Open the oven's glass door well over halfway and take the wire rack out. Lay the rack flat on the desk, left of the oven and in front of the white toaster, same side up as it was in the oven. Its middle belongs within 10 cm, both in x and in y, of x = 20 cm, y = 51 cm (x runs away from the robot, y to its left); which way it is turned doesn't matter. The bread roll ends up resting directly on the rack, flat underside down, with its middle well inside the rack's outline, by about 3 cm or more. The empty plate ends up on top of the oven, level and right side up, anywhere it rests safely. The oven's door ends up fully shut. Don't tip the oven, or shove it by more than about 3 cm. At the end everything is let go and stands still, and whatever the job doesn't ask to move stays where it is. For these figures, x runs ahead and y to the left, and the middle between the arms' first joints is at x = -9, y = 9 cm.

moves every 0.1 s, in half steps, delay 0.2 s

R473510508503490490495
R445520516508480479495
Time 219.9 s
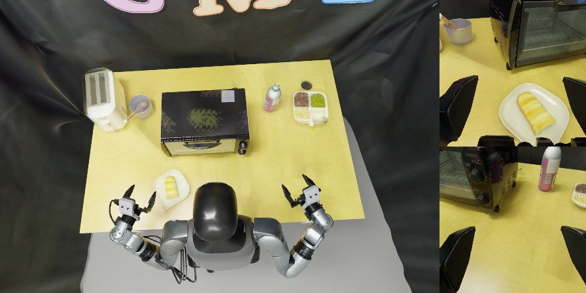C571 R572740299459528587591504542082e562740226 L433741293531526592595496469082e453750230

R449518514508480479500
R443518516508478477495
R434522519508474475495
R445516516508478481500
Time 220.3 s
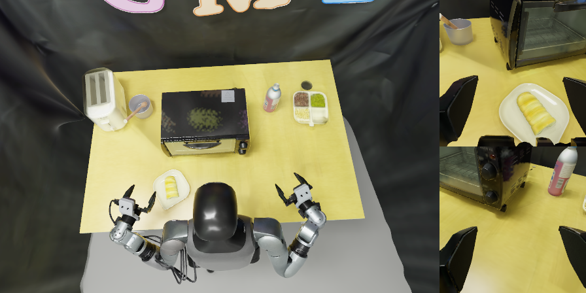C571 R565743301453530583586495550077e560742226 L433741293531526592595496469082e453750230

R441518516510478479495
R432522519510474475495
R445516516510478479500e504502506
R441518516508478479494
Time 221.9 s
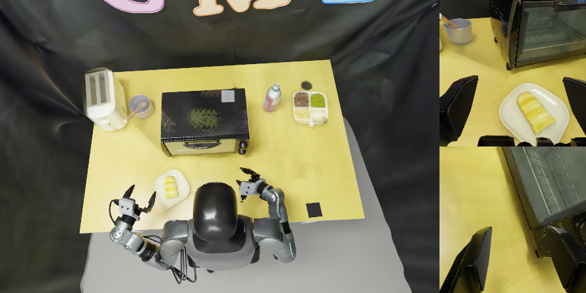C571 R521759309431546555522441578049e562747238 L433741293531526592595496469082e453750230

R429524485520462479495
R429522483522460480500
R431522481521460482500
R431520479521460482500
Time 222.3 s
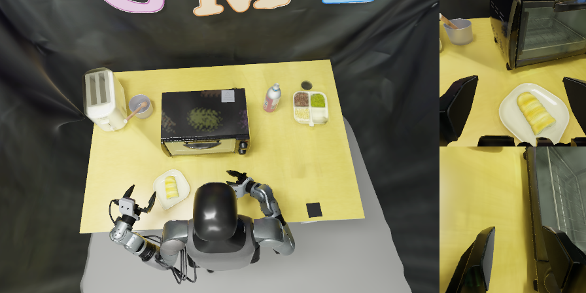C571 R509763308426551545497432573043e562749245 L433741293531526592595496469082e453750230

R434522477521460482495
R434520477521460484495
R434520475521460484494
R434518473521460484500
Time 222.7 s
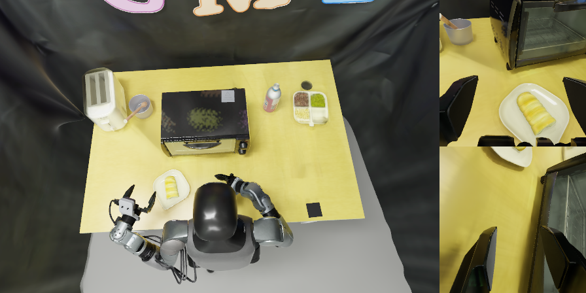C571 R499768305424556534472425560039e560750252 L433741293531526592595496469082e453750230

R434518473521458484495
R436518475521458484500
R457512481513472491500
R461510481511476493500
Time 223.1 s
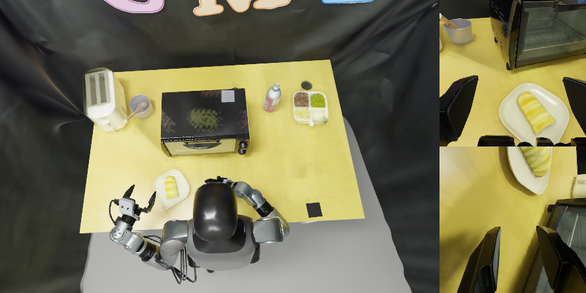C571 R489772302424561523451423541033e557751259 L433741293531526592595496469082e453750230

R459508483513476493500
R457506485515474491500
R471502488510482495500
R475500490508486497495
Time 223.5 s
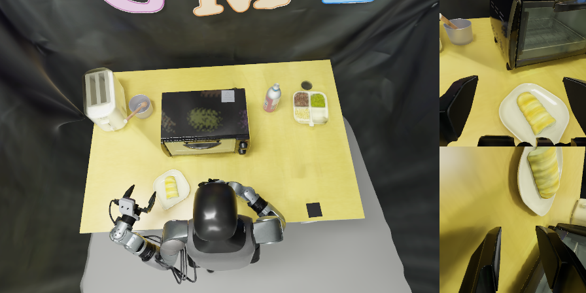C571 R482775300425564516441424528032e554751264 L433741293531526592595495469082e453750230

R475500492508486497495
R473498492508484497500
R477498492508486497500
R479496492508488499500
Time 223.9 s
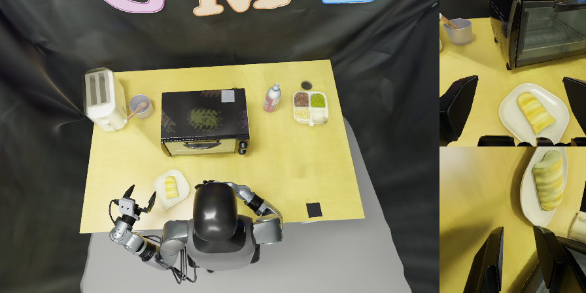C571 R479776298427567513436426520027e552751267 L433741293531526592595495469082e453750230

R478496494508488499500
R476496494508488499500
R478494494506490500500
R484492495504494500500
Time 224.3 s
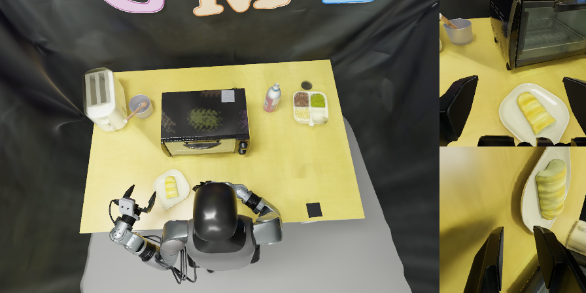C571 R477778297428569511433427514027e550751269 L433741293531526592595495469082e453750230

R488490499504496502500
R490488499
R490488499504496502500
R490488499
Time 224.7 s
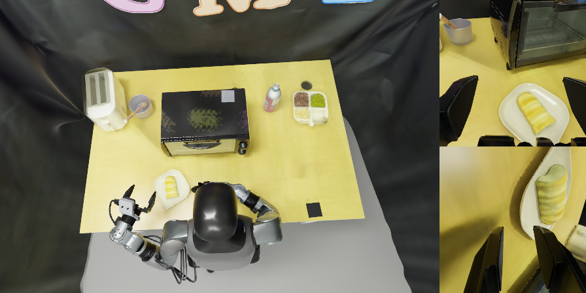C571 R475778297429569510432428512027e549751270 L433741293531526592595495469082e453750230

R494490500
R496494500
R498496500
hold
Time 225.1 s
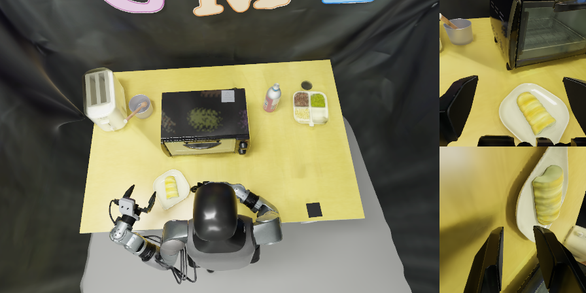C571 R475777297428569510432427510027e549751270 L433741293531526592595495469082e453750230

hold
R480510500
R460522501
R460532505
R471536508
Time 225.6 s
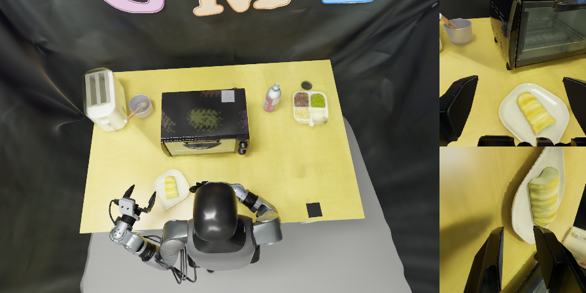C571 R472777296427568509433426509027e547751271 L433741293531526592595495469082e453750230

R479530506
R482526505
R492518503
R500512504
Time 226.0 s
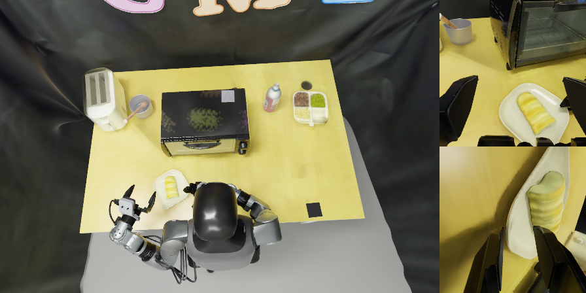C571 R466782297427568509432427509027e542751272 L433741293531526592595495469082e453750230

R504508502500500500492
R506508502500500498492
R506508502500500498492
R506506502500500498495
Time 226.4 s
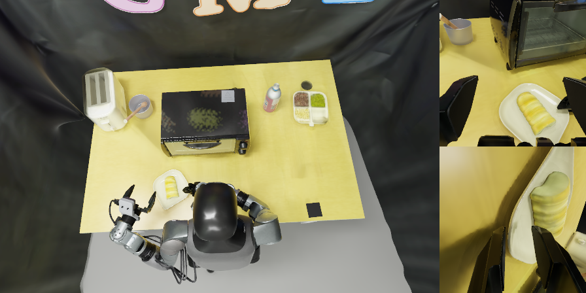C571 R465783297427568509433427509022e541750272 L433741293531526592595495469082e453750230

R504506502500500500494
R504504502
R502504502
hold
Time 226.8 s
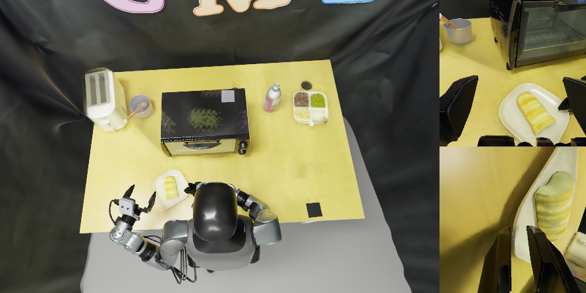C571 R466784297428568509432427509013e541750272 L433741293531526592595495469082e453750230

hold
hold
R502500502502502498488
R502500500502502498488
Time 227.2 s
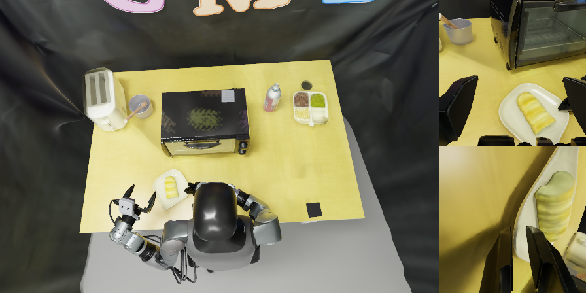C571 R466784297427568509433427509013e541750272 L433741293531526592595495469082e453750230

hold
hold
hold
R502488498
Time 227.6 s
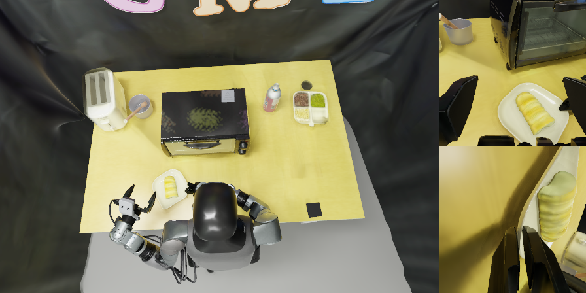C571 R466784297427568510433427509005e541751272 L433741293531526592595495469082e453750230

R502472498
R500460498
R498454500
R498452500
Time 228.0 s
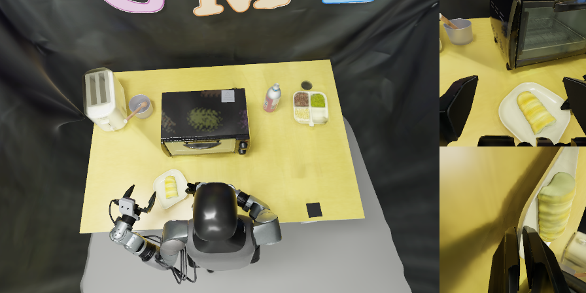C571 R466782297429570510431428508004e541751272 L433741293531526592595495469082e453750230

R494446500499500508497
R494460500499498508497
R492474499500498506497
R492484501
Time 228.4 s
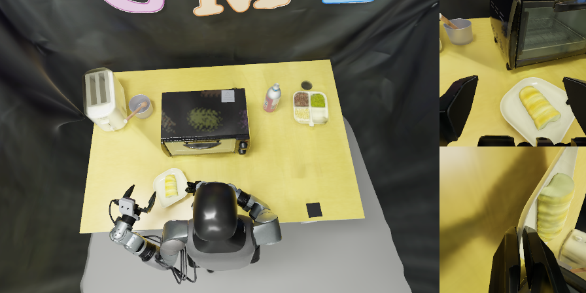C571 R467776297430570510430429509004e541751272 L433741293531526592595495469082e453750230

R492486501
R492486499500500506497
R492486499500500506497
R492488499500500506497
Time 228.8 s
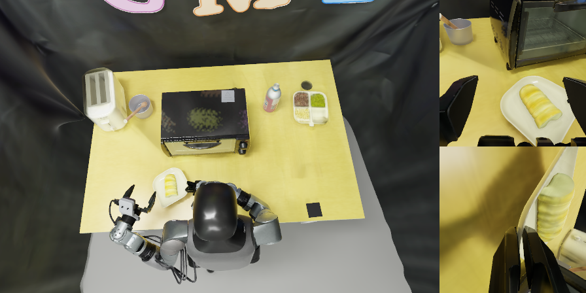C571 R467775297430571510430429509004e541750273 L433741293531526592595495469082e453750230

R496492500
R496496502
R498498500
hold
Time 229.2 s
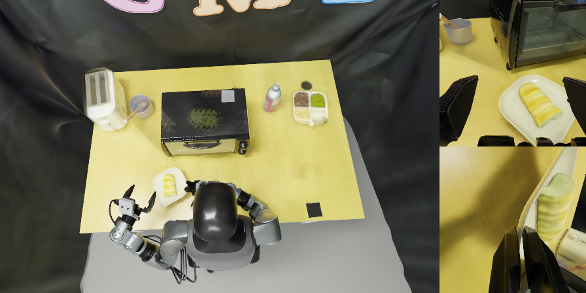C571 R466773297428569509432428510004e541750273 L433741293531526592595495469082e453750230

hold
hold
R534478503504498500497
R568454505506498502497
R586434505508498505497
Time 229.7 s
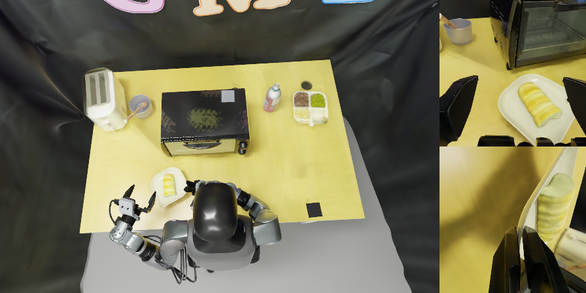C571 R467773297428568510432427509004e542750273 L433741293531526592595495469082e453750230

R584424500505496508497
R582418500506496506497
R582416502506498506497
R572410500504500504497
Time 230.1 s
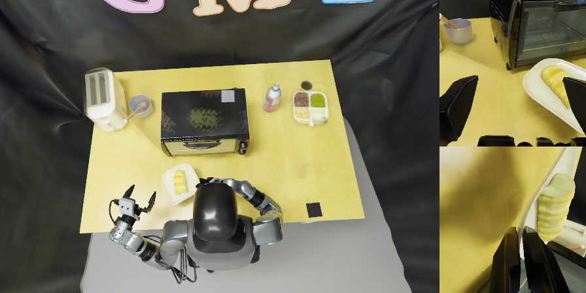C571 R481763298427567512433426506004e553749272 L433741293531526592595495469082e453750230

R568408499
R562402499500504502497
R560400499e560434531
R554398500500506502497e560420533
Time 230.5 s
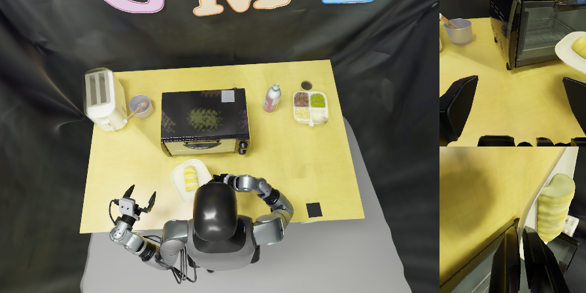C571 R494747298425565513435424504004e563743274 L433741293531526592595495469082e453750230

R554400504496508500497
R540406527496514504497
R538420559496522502497
R524456584496528502497e517440517
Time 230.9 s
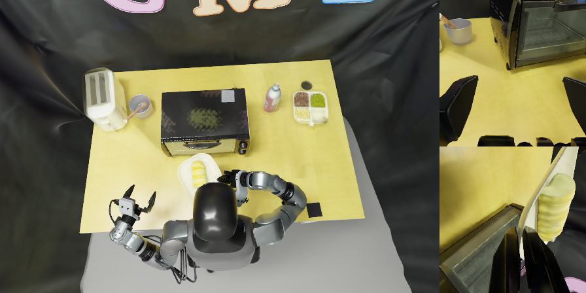C571 R503728298425564515436423503004e571731280 L433741293531526592595495469082e453750230

R515486595494530502497e515450511
R507506589496528500497
R499506590500526500497
R503510596500530498497
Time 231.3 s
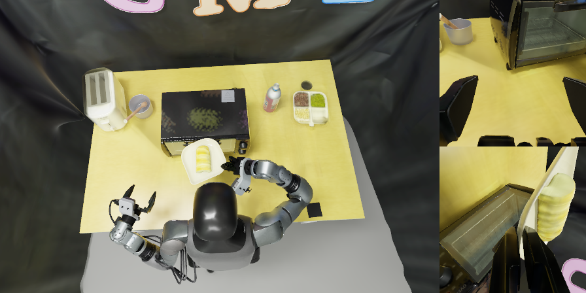C571 R505721309426564522437423512004e573722284 L433741293531526592595495469082e453750230

R503510592500528498497e488480519
R505510595500528498497e488478519
R507510597502530498497
R505508593502528500497
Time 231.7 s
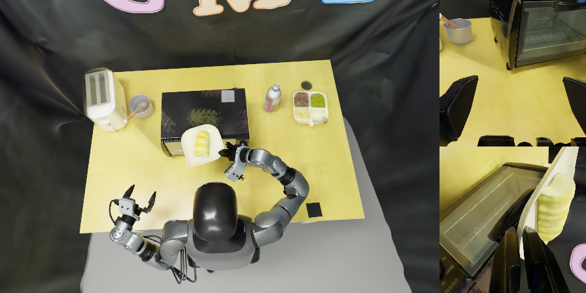C571 R503723322430564530439423521004e569721288 L433741293531526592595495469082e453750230

R509508593502528498497
R509504591504526498497
R512504585504524498497
R513500565504520498497
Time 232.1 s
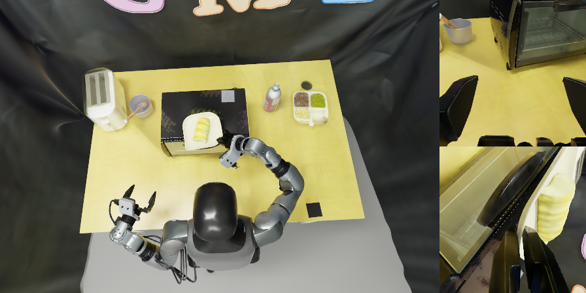C571 R501726336434565538442424529004e565719292 L433741293531526592595495469082e453750230

R514504551504516498497
R513506541504512500497
R513508537504510500497
R514502533506508500497
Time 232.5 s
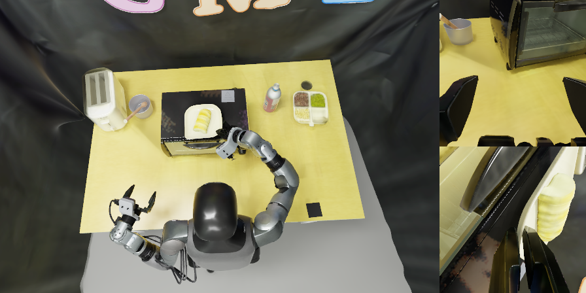C571 R501729344438566543444425534004e561719295 L433741293531526592595495469082e453750230

R512498529506506498497
R512498523506506498497
R513500519504506498497
R515502515504506498497
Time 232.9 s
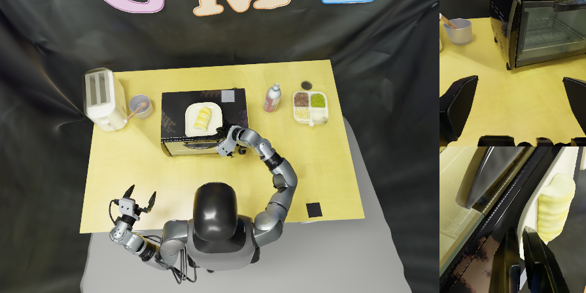C571 R501732348438565544445424534004e560719295 L433741293531526592595495469082e453750230

R515508515502506498497
R517508513502506498497
R517506511500506498497
R519504512500506496497
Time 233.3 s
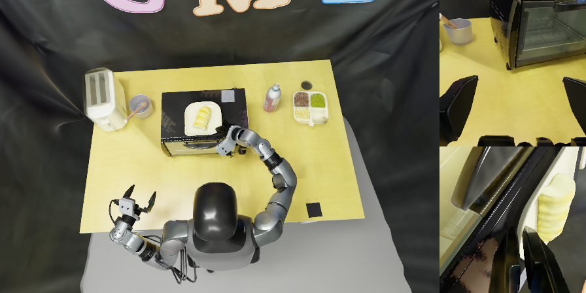C571 R500733348438564545445423533004e560720295 L433741293531526592595495469082e453750230

R519504512500506496497
R519504512500506496497
R519502512500506496497
R517502509498506496497
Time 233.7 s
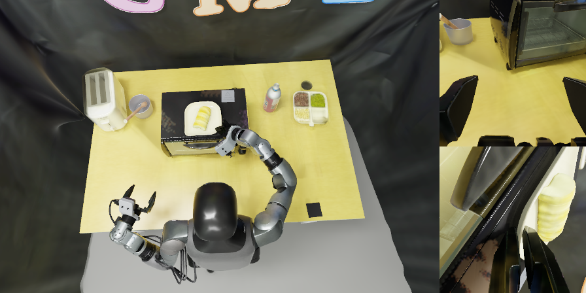C571 R500733348437563546446423532004e560720295 L433741293531526592595495469082e453750230

R515502507498506498497
R510500507
R506498504
hold
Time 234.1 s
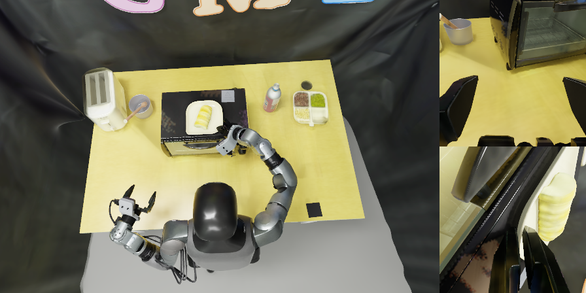C571 R502733349438563547446423533004e560720295 L433741293531526592595495469082e453750230

hold
hold
R498496502500500500514
R496492502500500500508
R492490503500500500515
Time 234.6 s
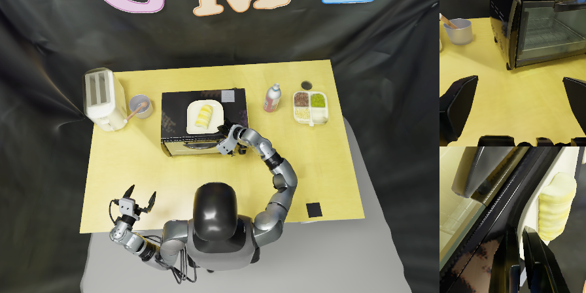C571 R502733350439564547446423534005e560720295 L433741293531526592595495469082e453750230

R488492501500498500510
R503480488500498500510
R518470475500498500506
R509468463491502509506
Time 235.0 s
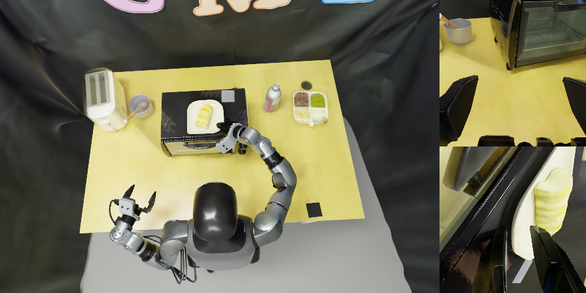C571 R503732351441565548445424535022e560719295 L433741293531526592595495469082e453750230

R491472455483508519500
R477486458474514524500
R471494462472518524500
R469500465472518526500
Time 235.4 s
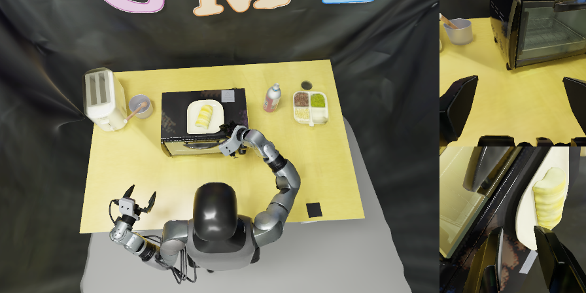C571 R506729346441566546450425544029e562719294 L433741293531526592595495469082e453750230

R469502465472520524500
R468502467472520524500
R468502467472520524500
R480502478483512517500
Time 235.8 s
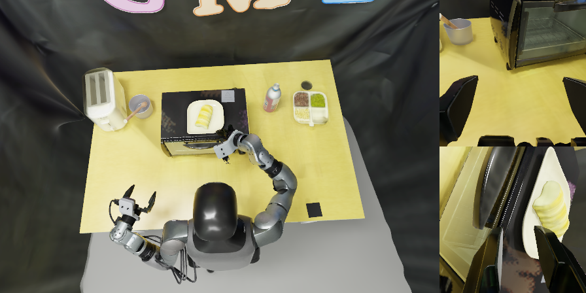C571 R501729340438566543467429562029e561723294 L433741293531526592595495469082e453750230

R483502481485510515500
R481502481485510513500e494502502
R480502478485510515500e492500503
R483502485489506509500
